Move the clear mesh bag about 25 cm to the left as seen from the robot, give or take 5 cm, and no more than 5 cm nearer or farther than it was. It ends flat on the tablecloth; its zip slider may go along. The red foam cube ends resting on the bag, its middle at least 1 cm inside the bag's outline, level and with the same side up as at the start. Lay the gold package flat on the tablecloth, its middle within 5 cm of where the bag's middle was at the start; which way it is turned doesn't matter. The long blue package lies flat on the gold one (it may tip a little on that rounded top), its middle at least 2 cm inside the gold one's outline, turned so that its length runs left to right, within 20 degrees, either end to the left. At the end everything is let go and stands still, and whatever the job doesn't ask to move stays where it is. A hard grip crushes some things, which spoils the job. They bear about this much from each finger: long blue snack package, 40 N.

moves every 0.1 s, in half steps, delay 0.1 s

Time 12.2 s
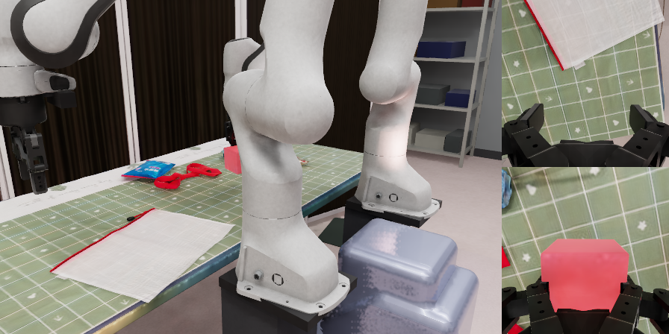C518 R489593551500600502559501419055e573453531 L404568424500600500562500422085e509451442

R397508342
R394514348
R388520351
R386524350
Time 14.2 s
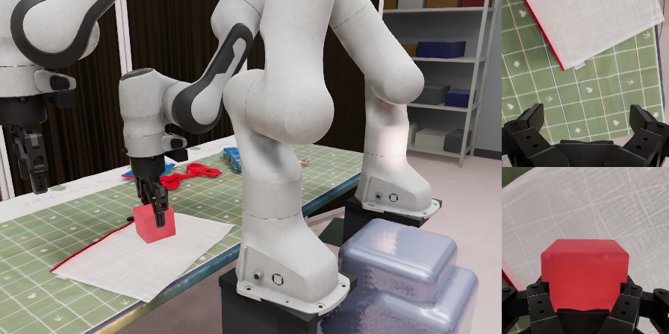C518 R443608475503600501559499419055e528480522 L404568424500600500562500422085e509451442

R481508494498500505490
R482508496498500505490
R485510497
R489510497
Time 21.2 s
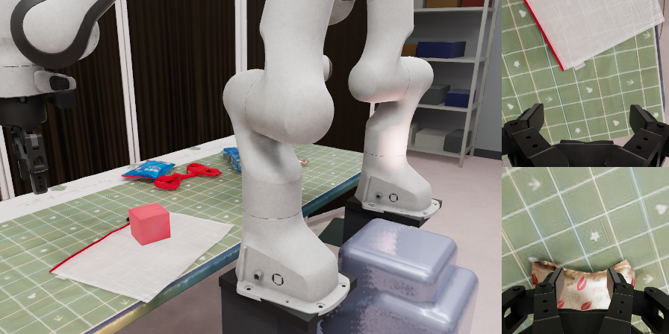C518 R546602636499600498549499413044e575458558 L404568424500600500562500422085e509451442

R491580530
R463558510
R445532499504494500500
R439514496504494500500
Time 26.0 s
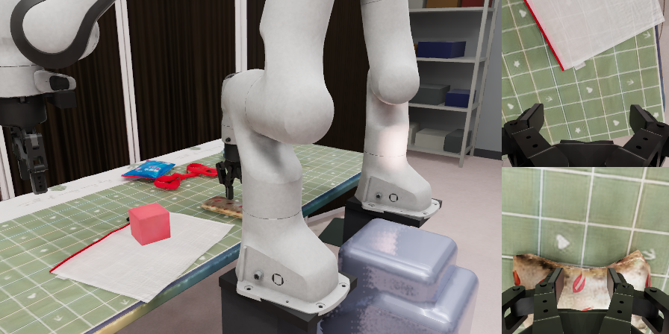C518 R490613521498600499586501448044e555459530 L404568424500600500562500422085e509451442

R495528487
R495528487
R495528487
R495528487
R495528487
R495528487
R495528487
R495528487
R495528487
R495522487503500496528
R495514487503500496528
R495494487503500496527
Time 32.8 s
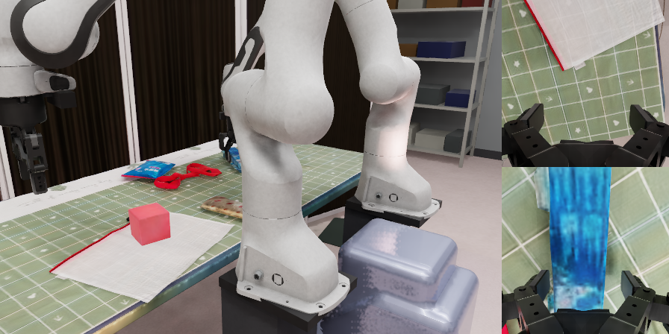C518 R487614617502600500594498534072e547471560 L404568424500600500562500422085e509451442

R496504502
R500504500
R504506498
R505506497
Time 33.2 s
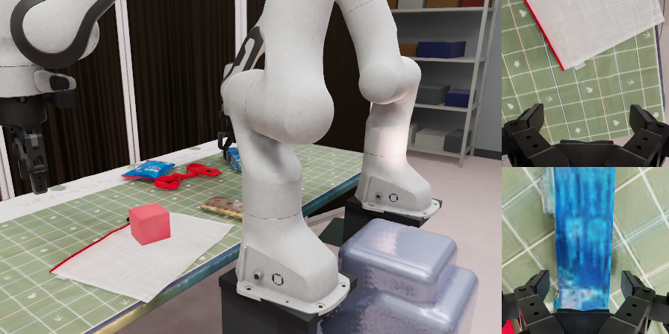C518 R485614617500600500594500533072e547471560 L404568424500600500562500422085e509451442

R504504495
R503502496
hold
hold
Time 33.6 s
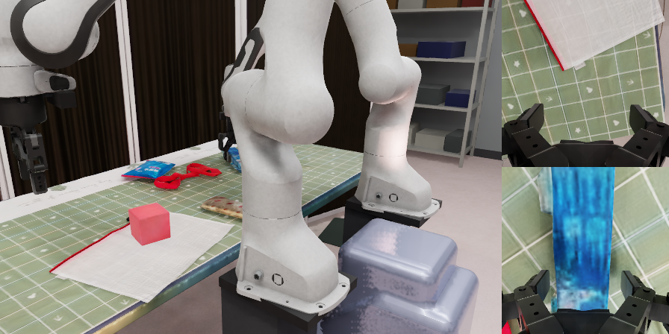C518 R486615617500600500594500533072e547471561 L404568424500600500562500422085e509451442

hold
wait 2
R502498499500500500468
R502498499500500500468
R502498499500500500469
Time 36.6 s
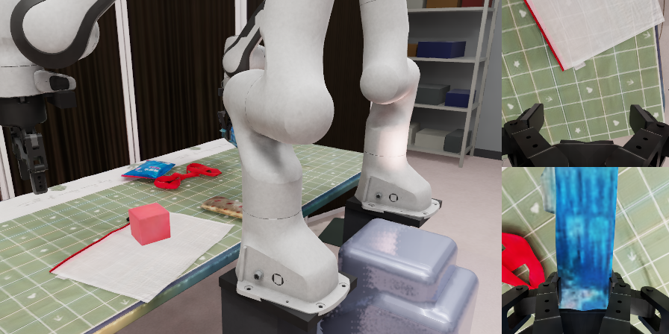C518 R486592609498600498594502534040e560460550 L404568424500600500562500422085e509451442

R499490507
R497490504
R495492503
R496496502
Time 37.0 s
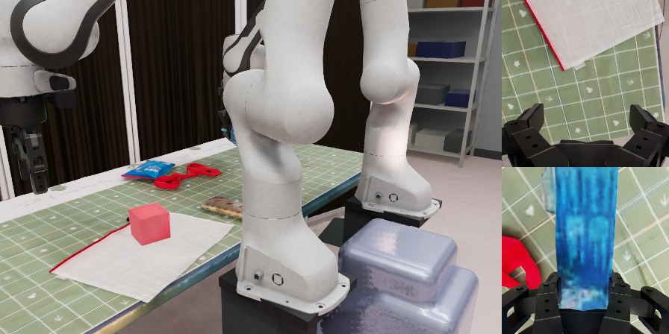C518 R486591609500600500595500533040e560460550 L404568424500600500562500422085e509451442

hold
hold
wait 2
R501502479500502500500
R499502460500506500500
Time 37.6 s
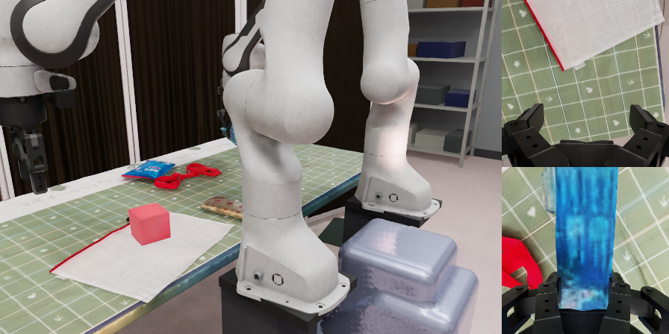C518 R486590610500600500595500532040e560459549 L404568424500600500562500422085e509451442

R501502416500516500500
R504502378500524500500
R507500341501534502500
R508496320502542504500
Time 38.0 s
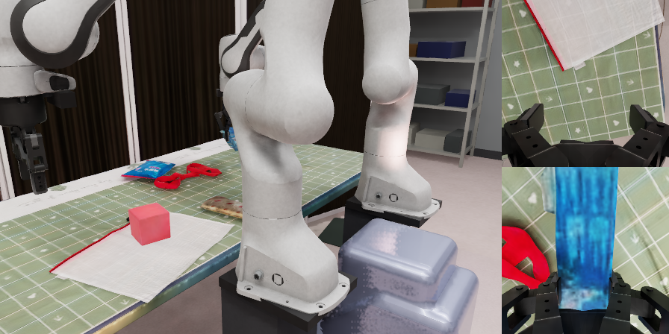C518 R485591603502600499597498526040e560459547 L404568424500600500562500422085e509451442

R510494312503550505500
R513494313503554505500
R513494317504556507500
R513496322504558507500
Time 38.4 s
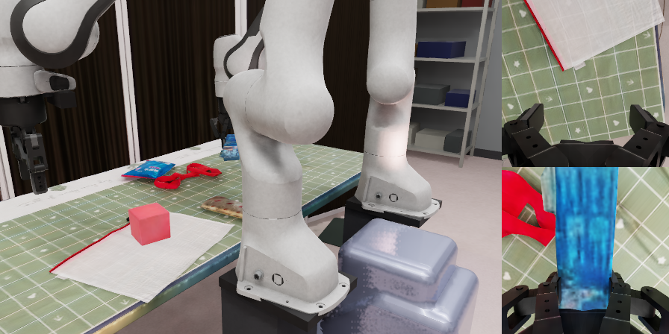C518 R484591572503600499600497498040e566455538 L404568424500600500562500422085e509451442

R512496324504558507500
R511498327503556505500
R510498328501554506500
R507498327501550506500
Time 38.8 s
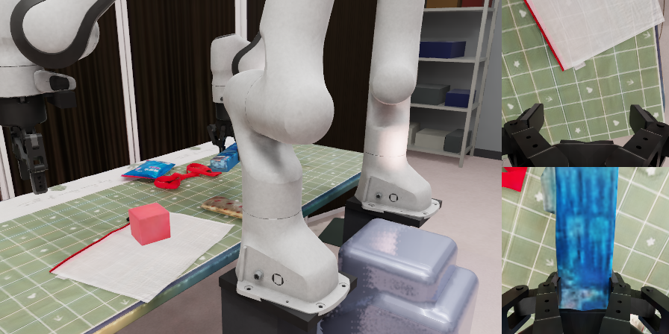C518 R484591544503600500595497468040e571453531 L404568424500600500562500422085e509451442

R504512340499542507500
R504528351499536507500
R504560392498524505500
R503592424497514504500
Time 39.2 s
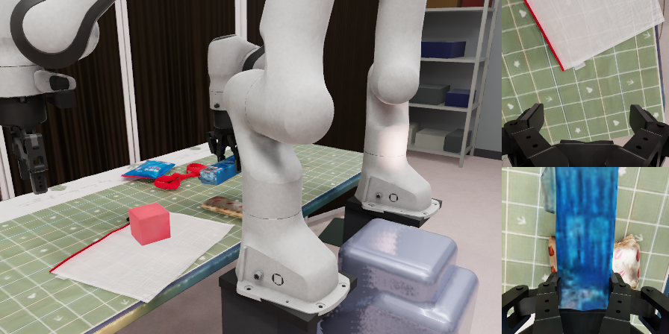C518 R485591522502600501587499450040e573453526 L404568424500600500562500422085e509451442

R498602462496506502500
R495602482496504500500
R494586492494502501500
R491566496
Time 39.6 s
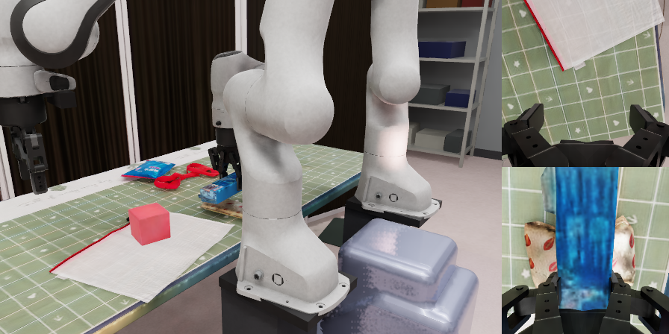C518 R487602513501600502584500446040e564455526 L404568424500600500562500422085e509451442

R487542498
R487526496
R484516495
R484512495
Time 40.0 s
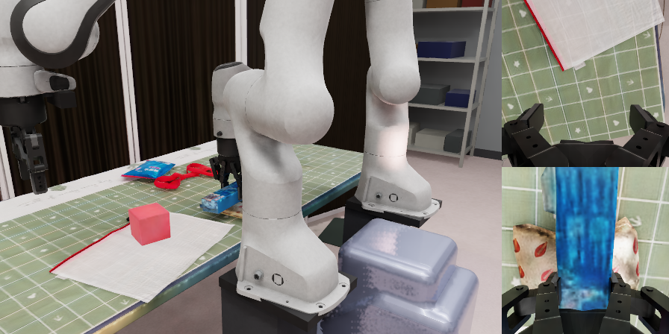C518 R487607513501600501584499446040e559457527 L404568424500600500562500422085e509451442

R486514494
R487514496
R489514497
R492514497
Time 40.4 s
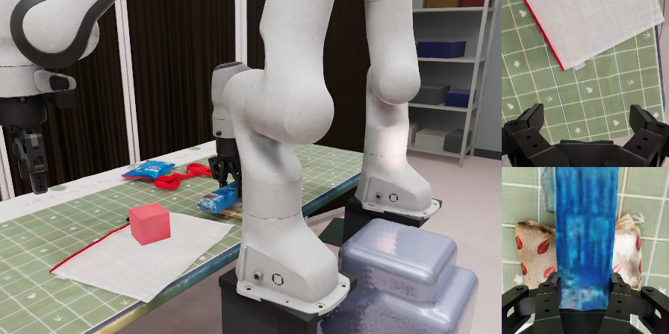C518 R486607512500600501584500445040e558457527 L404568424500600500562500422085e509451442

R495510498
R496506502
hold
hold
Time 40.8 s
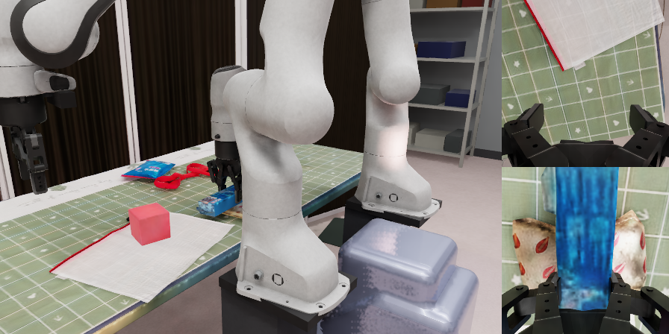C518 R485609512500600500584500445040e556458527 L404568424500600500562500422085e509451442

R502494499
R504494498
R504494498
R504494498
R504494498
R503496501
R503496501
R504496503
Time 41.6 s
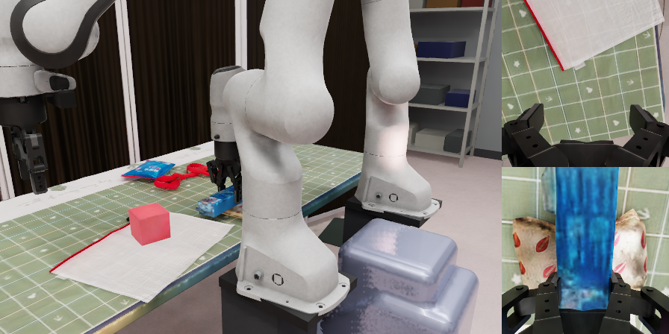C518 R485609512500600500584500445040e556458528 L404568424500600500562500422085e509451442

R504496503
R504488503502500499540
R503482501502500499540
R503456501502500499540
R505434502502500499532
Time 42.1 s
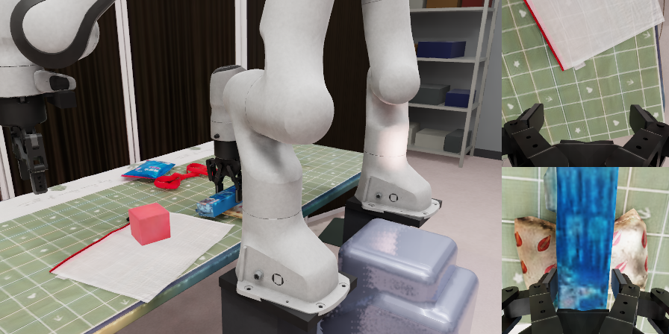C518 R485609512500600500584500445053e556458528 L404568424500600500562500422085e509451442

R514390513501500497521
R521356523499500498509
R538334552
R554328578
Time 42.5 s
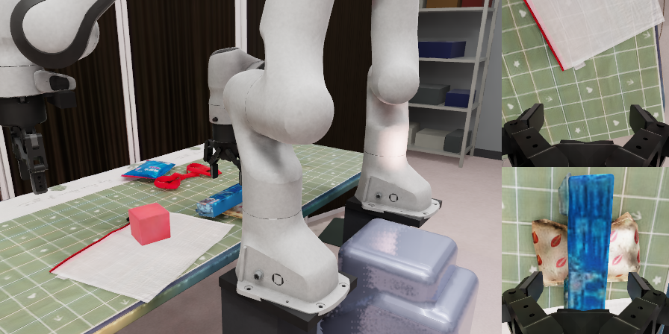C518 R484595514500600501583501445085e569454526 L404568424500600500562500422085e509451442

R567344589
R575368592
R569406568493498499500
R556438543491498500500
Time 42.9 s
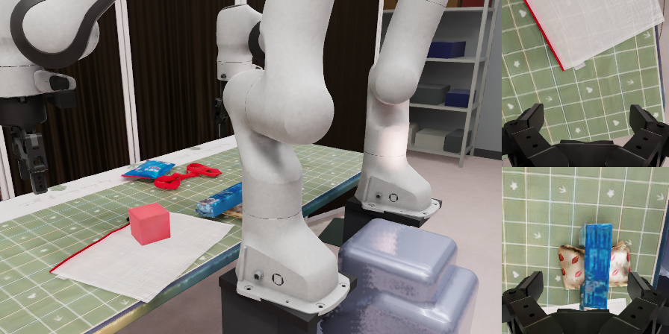C518 R490571529500600504583502444085e593451523 L404568424500600500562500422085e509451442

R539470514490496498500
R526492493490496498500
R517504485489496497500
R514508484489496497500
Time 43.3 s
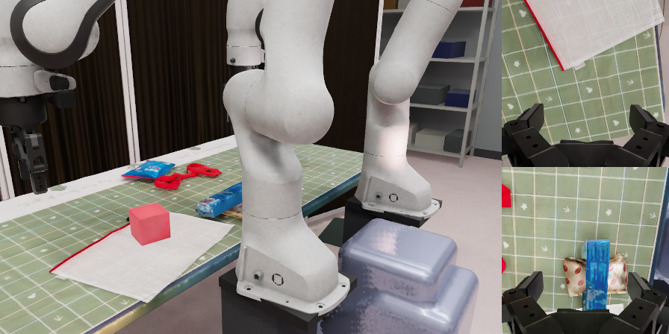C518 R494565534499600505583503444085e603452521 L404568424500600500562500422085e509451442

R513508482489496497500
R511506483490496498500
R510504486492496497500
R506502490495496498500
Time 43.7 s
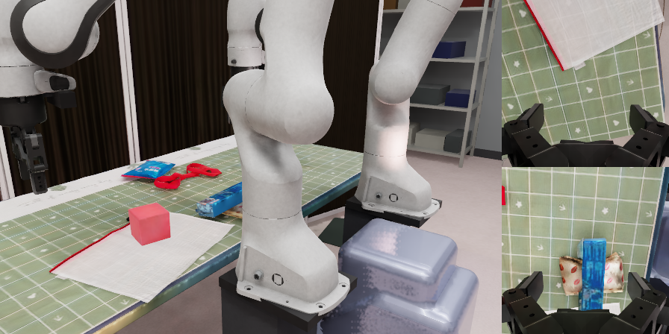C518 R495565533500600502583501444085e603452521 L404568424500600500562500422085e509451442

R503500494
R503498496
hold
hold
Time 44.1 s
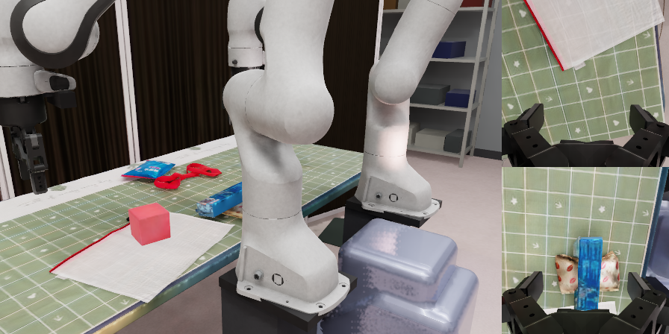C518 R496566532501600500584499445085e603452522 L404568424500600500562500422085e509451442

hold
hold
hold
hold
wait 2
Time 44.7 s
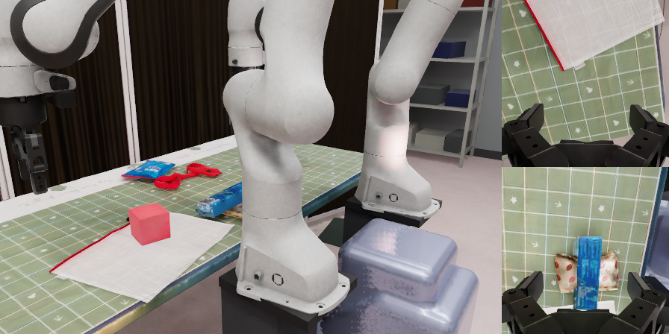C518 R496566532501600500584500446085e603452522 L404568424500600500562500422085e509451442

hold
hold
hold
hold
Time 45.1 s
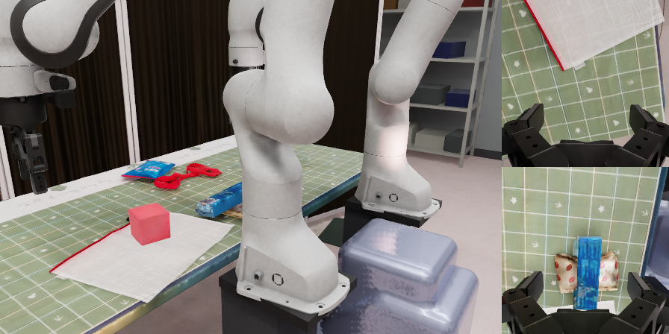C518 R496565532500600500584500446085e604452522 L404568424500600500562500422085e509451442

hold
hold
hold
hold
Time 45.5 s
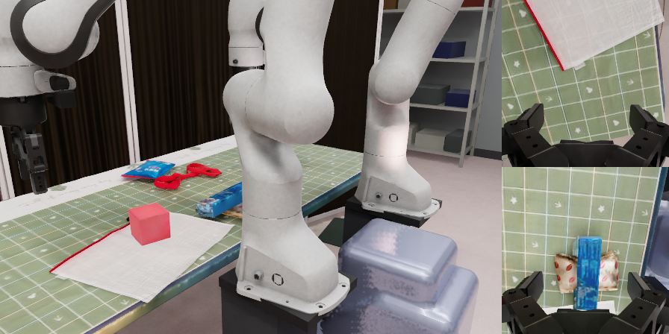C518 R496565532500600500584500446085e604452522 L404568424500600500562500422085e509451442

hold
hold
hold
hold
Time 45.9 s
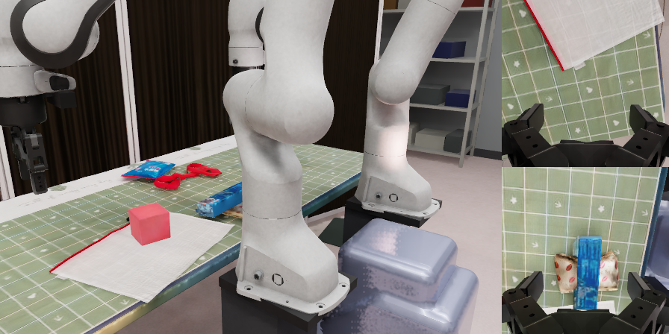C518 R496565532500600500584500446085e604452522 L404568424500600500562500422085e509451442

done
